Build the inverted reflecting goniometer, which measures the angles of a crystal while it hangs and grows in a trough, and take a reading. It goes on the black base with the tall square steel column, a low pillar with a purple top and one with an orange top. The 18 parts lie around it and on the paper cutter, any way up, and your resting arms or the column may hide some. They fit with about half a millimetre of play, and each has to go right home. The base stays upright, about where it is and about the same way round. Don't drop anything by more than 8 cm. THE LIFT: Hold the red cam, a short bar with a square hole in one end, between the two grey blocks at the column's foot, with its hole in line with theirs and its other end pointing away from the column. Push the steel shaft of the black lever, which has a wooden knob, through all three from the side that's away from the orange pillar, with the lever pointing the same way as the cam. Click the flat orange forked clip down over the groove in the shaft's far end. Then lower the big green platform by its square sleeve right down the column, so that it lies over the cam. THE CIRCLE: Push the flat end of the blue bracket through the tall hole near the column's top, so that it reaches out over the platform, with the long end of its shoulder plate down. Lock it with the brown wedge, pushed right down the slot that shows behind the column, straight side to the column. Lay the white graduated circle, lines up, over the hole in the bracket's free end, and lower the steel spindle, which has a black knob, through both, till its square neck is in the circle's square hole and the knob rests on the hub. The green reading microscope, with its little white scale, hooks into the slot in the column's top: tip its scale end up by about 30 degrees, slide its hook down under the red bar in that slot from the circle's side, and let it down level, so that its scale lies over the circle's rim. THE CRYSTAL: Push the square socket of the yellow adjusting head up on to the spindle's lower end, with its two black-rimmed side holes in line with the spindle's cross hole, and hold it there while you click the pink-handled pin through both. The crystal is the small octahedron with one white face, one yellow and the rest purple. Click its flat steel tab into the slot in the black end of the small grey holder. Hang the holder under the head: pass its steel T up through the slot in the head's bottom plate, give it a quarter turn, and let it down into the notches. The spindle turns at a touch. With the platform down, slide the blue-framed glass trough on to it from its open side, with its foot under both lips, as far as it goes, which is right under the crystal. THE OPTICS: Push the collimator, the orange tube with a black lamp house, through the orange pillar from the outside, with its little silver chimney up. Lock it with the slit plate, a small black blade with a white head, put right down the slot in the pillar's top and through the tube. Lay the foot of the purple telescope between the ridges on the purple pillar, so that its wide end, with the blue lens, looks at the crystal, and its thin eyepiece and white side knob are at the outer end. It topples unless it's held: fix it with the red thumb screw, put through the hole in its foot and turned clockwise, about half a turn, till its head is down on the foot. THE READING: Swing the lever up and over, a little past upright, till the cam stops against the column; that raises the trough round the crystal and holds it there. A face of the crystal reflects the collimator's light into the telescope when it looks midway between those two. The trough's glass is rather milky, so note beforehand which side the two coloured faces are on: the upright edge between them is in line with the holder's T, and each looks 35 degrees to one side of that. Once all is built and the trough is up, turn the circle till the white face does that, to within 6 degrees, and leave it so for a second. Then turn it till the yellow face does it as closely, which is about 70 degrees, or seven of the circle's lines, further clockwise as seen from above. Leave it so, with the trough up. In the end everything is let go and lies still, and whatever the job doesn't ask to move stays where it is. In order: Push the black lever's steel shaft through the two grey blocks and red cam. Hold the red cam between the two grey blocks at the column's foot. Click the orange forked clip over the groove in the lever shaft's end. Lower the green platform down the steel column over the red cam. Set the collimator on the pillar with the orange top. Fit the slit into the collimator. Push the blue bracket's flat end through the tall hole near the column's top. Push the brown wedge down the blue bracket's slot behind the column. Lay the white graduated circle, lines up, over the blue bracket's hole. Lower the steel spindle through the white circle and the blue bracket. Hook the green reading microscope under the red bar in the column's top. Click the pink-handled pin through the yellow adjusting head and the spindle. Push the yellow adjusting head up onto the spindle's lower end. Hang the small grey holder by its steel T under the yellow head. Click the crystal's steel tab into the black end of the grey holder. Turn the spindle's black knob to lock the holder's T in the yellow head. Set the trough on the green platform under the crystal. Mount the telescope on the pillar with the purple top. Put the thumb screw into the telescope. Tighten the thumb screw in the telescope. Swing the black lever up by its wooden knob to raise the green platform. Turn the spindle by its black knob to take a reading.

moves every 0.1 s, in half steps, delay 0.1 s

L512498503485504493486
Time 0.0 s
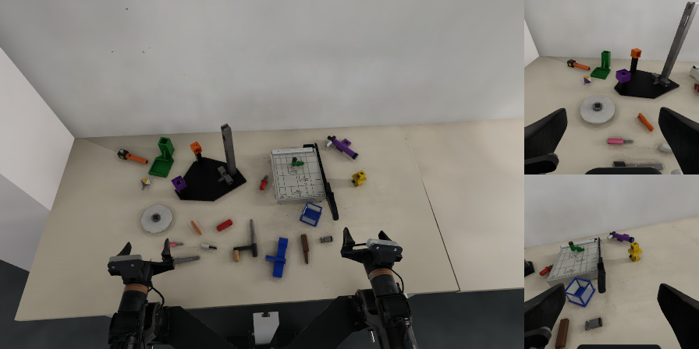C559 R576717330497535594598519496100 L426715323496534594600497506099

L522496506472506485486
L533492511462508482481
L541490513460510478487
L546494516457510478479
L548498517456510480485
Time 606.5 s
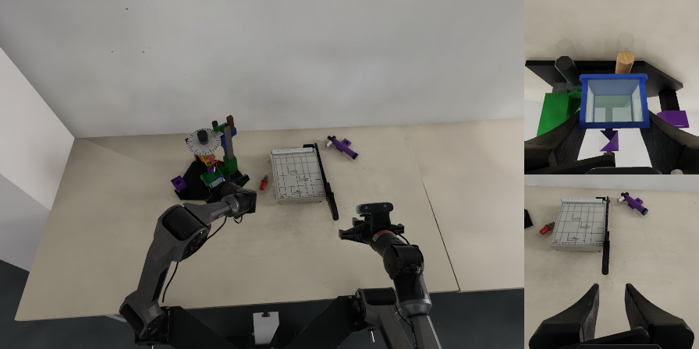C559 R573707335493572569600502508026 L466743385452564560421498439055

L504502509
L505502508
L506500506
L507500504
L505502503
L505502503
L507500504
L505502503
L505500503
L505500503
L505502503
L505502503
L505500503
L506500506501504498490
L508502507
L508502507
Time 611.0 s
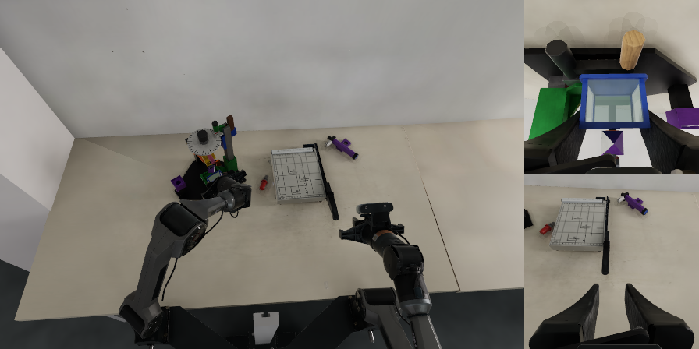C559 R573707335493572569600502508026 L462743392453564561419498441055

L483500525
L484498523
L483500520
L486498519
L489500514
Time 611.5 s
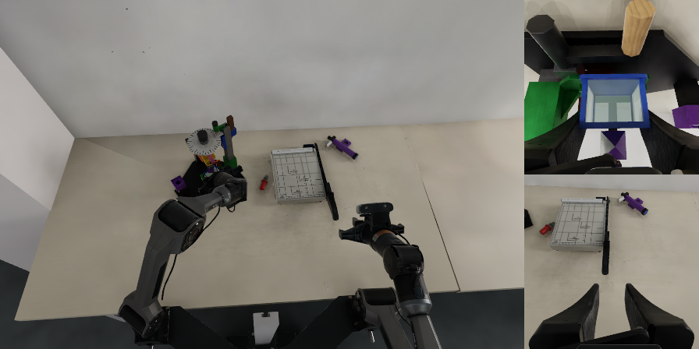C559 R573707335493572569600502508026 L460743396454564561419497441055

L488498516
L488498516
L484498518
L485498517
L487498518
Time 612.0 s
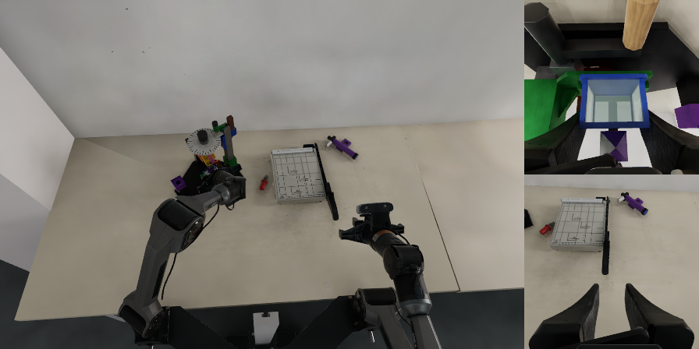C559 R573707335493572569600502508026 L459743397454564561419497441055

L486498515
L486498515
L486498515
L488498516
L485498517
L485498517
L486498515
L486498515
L486498515
L485500517
L486500515
L486498515
L487498518503502499490
L487496518
L485494517
L482494517
L482496517
L481500519
L481502519
L483502520
L484500518
L486498519
L484498518
L486496515
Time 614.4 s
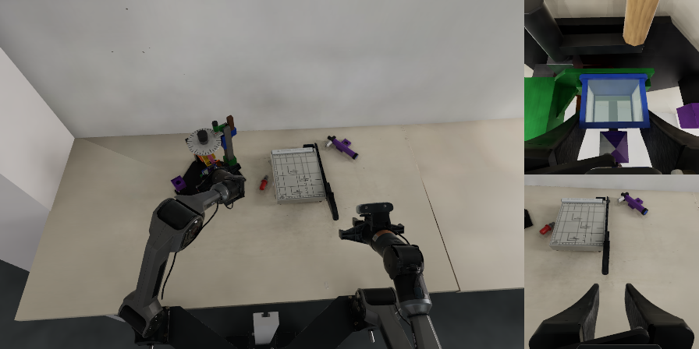C559 R573707335493572569600502508026 L458743398454564561419497442055

L490498513
L491500511
L491498511
L491498511
L492500509
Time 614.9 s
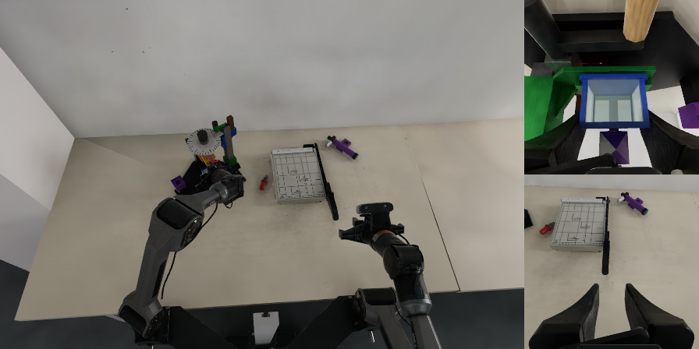C559 R573707335493572569600502508026 L458743399454564562419498442055

L493498508
L493498508
L492500509
L492500509
L493498508
L493498508
L492498509
L492498509
L493498508
L493500508
L495498504
L500498500
L500500500500500500514
L497500501500500500514
L499498502500500500512
hold
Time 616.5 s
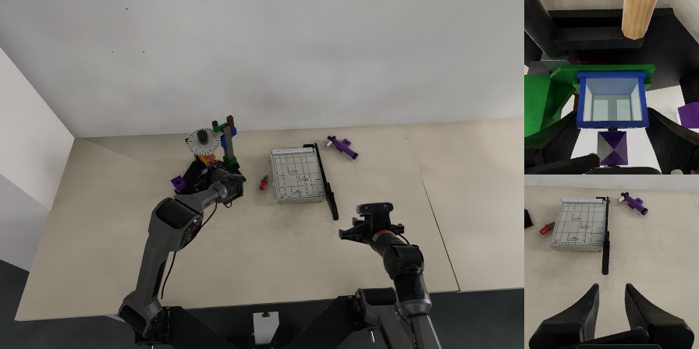C559 R573707335493572569600502508026 L457743399454564561419498441068

L505500499
L507500497
L507500497
L507500497
L505500499
L507500497
L505500499
L504500498
L504500498
L504500498
L504500498
L504500498
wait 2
R512494526497502489505 L510488487
R527486552495502478505 L517478475
R536478568495504474500 L524470468
R539478578499502471506 L527468460
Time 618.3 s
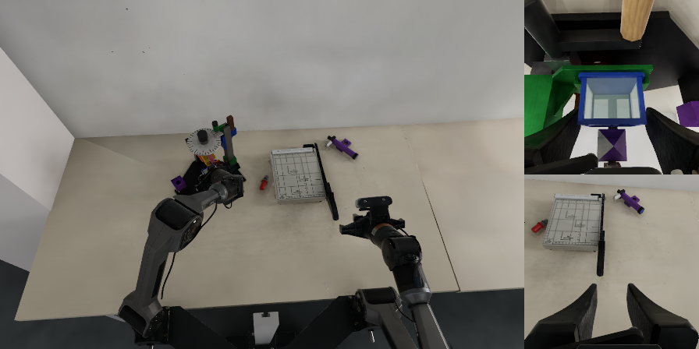C559 R576706340500575566600494507031 L459741397455564562418498442068

R536482583499500471506 L527472456
R533486584497498470500 L526476453
R532490585497498470505 L532480466502500492500
R529492588497496470500 L540484480504502482500
R525496586498496473500 L546486490505504477500
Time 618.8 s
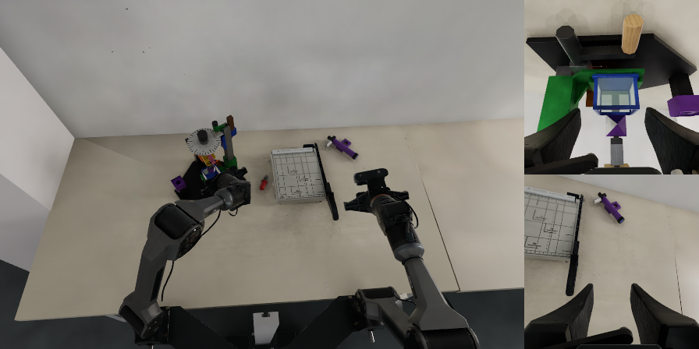C559 R583705355514577562597476508039 L465738390456565563417499443068

R521502588498494473500 L554486500506508471493
R519504589499492474500 L559486508507510469493
R517508588499490474500 L558484512507512469500
R514514585498490476500 L558480512508512467500
R512518584498490476500 L561476511506512466500
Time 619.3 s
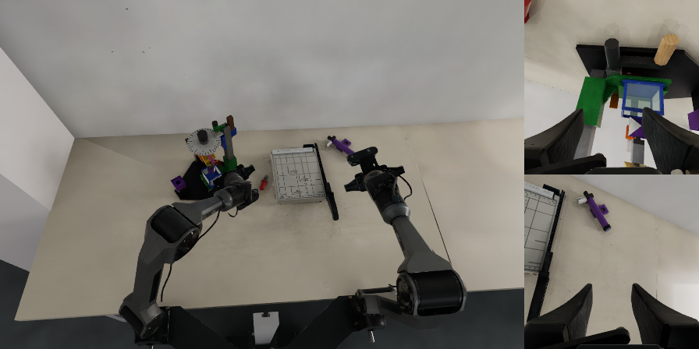C559 R588708375526576559590458514041 L476736392474569568415518450062

R510520583497490477500 L558474512506512466500
R506526583499488478500 L554476512506512466491
R504530582499486478500 L550478514506512464491
R503532579499486478500 L546480514505510465500
R500536577498486480500 L538482514504512467495
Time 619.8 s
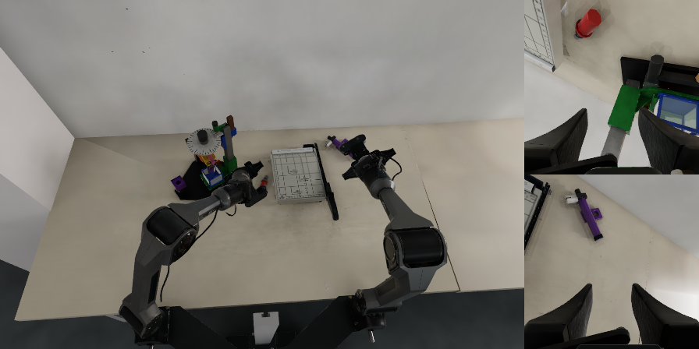C559 R591714389533574558582447522041 L486734393494570571417536458054

R498540576498486480500 L538484511504512467495
R498542573497486482500 L536484510502512466500
R495546570497484482500 L536482506501512468500
R494548567497484482500 L536478503501514468500
R492550563499484483500 L534476502501512468500
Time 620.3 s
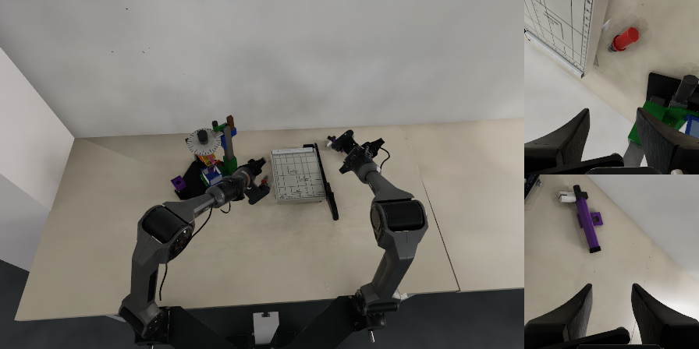C559 R592726405538572558570437533041 L495733395517569570424554465049

R491554560498484485500 L533476499499512467500
R490558559498484485500 L534474495497514466500
R489558557498484485500 L533474492496514467500
R488562551497484486500 L532472489496514467500
R487564548497484486500 L531468488495514466500
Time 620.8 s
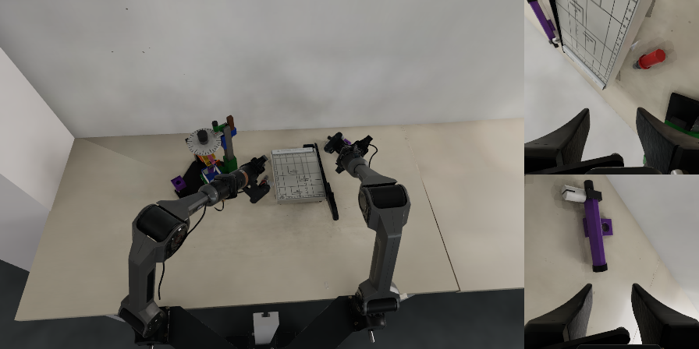C559 R592739416539571559560432542041 L501731394536565567432567471049

R486562546497484486500 L531468488495512466500
R489538530498488492500 L533464480492516463500
R490512517500492496500 L534458474492520460500
R492494509 L534452467488522458500
R495488509 L533448461487524457500
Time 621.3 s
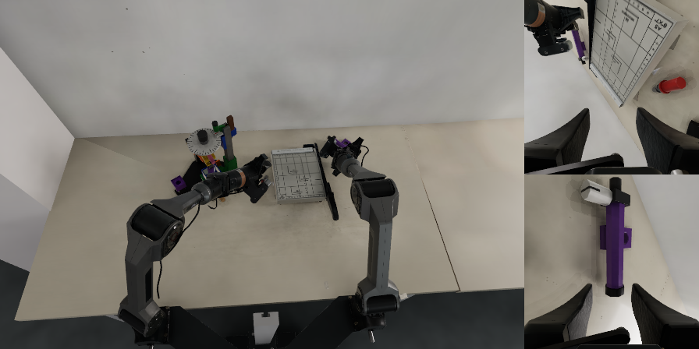C559 R590750422538571560553430548041 L508726390560557557448581473049

R494490506 L528450458485522458500
R495490504 L522454460487520464500
R495490504 L516458465488518469500
R495492504 L510462471490514475500
R495492504 L507466476492512479500
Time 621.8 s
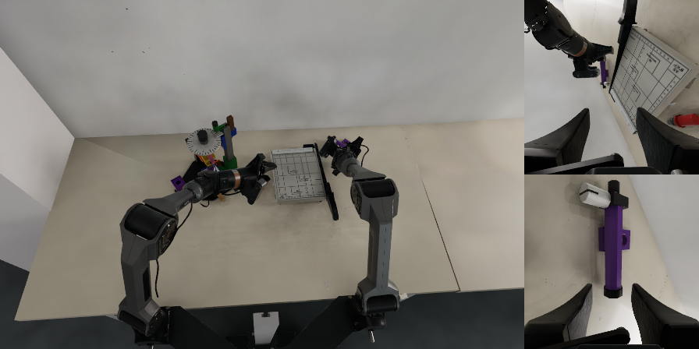C559 R590749422538570560553430548041 L513719383578546543464589471049

R495490504 L505472480493508484500
R495492504 L504474482495508485500
R495492504 L503474483494506487500
R495490504 L501474482494506487500
R495490504 L502474485494506487500
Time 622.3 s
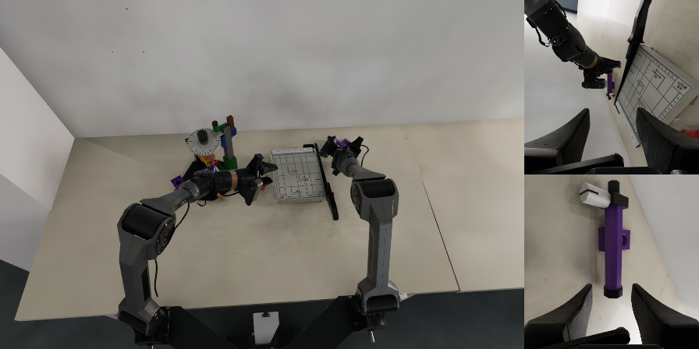C559 R590749422538570560553430548041 L514716379584541537469590470049

R495492504 L502478489496504488500
R495492504 L499484495498502492500
R493490503 L499486497
R493490503 L498488499
R495492504 L500488500
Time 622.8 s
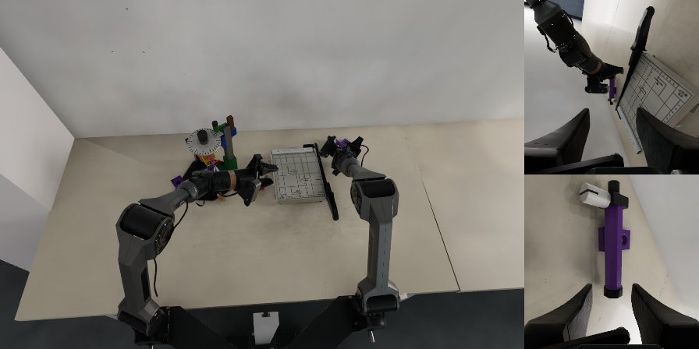C559 R590749422538570560553430548041 L514715378585539534471590469049

R495492504 L500486500
R495492504 L499486502
R495492504 L499486502
R495490504 L500486500
R496492502 L499486502
R496492502 L500486500
R496492502 L500486500
R496494502 L500486500
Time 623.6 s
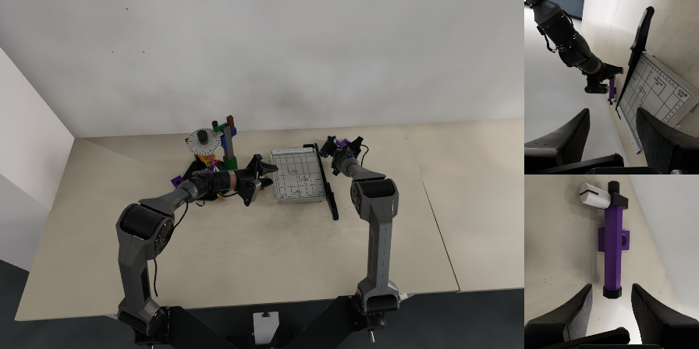C559 R590749422538570560552430549041 L514715378586539534471591469049

R496494502 L499486502
R500504512502500501493 L499486502
R504512521502500501493 L500488500
R506518525 L499488502
R505514515 L499488502
R507512511 L499488502
R510512511 L499490502
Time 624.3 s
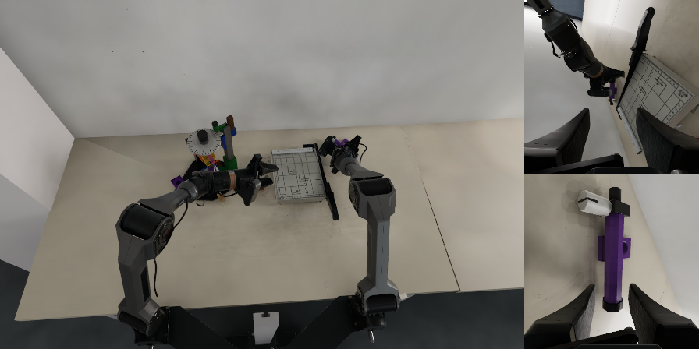C559 R590752426538570561551429549034 L514715378586539534471591469049

R512512512 L499490502
R513512510 L500490500
R513512510 L500492500
R512512512 L499492502
R509508508 L500494500
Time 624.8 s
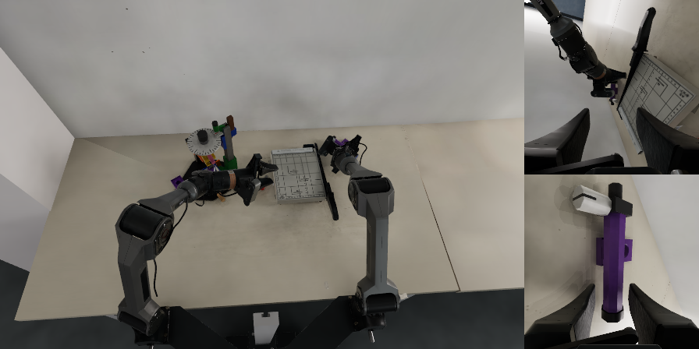C559 R591754428538569561551429549034 L514715378586538534472591469049

R507504504 L499494502
R504500500 L500494500
R504500500 L500494500
R505500499 L500494500
R505500499 L500494500
R505500499 L500494500
R505500499 L499494502
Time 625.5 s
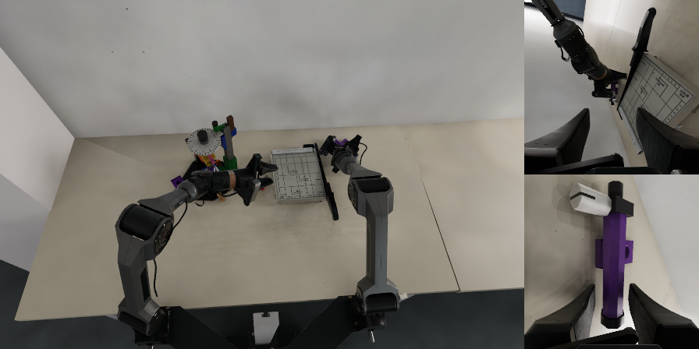C559 R592755429538569561551429549034 L514714378586538534472591469049

R505500499 L499496502
hold
hold
R501500498501502503466
R501500498502502501466
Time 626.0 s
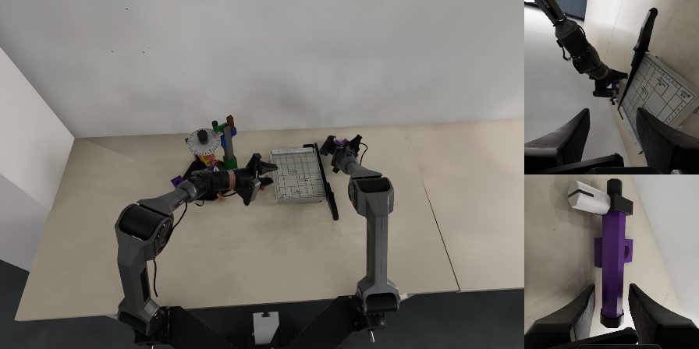C559 R592755429538570561551429549022 L514714378586538534473591469049

R501500498502502501480
R501500498500502500480
R501500498500500500480
hold
R498478499
R499456497
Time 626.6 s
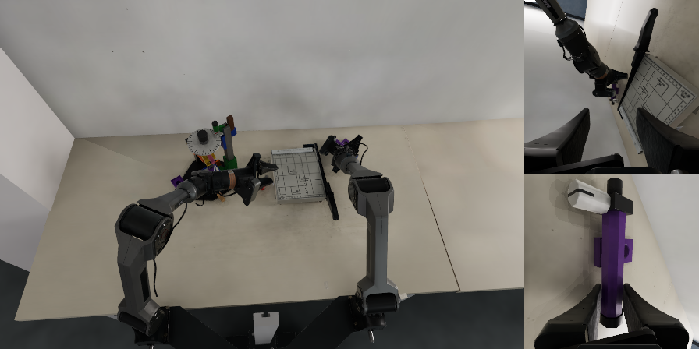C559 R592755429538570561552429548021 L514714378586538534473591469049

R502418489500498500490
R505384484502498501490
R493370461495492504490
R480378436487488506490
R462412423483482508490
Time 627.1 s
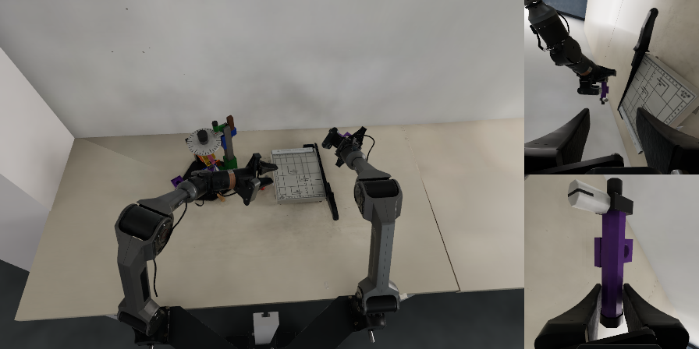C559 R591739426534572561552432551021 L514714378586538534473591469049

R451440423484480511490
R443456428484478511490
R439466430486476512490
R431470432487474513490
R428474433488474516490
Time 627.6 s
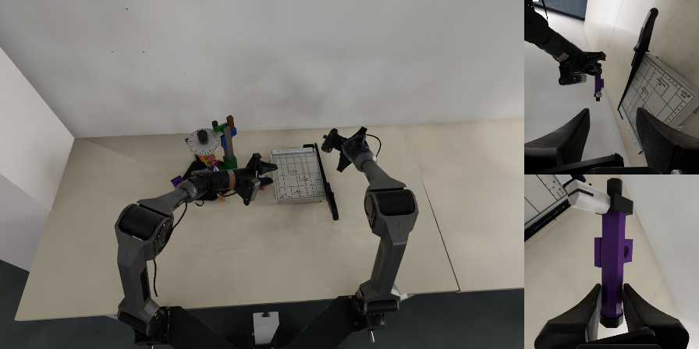C559 R581729410519582554549444567021 L514714378586538534473591469049

R448480454492482509490
R449478453494482510490
R443476447494478513490
R433474436493474515490
R427470435495472516490
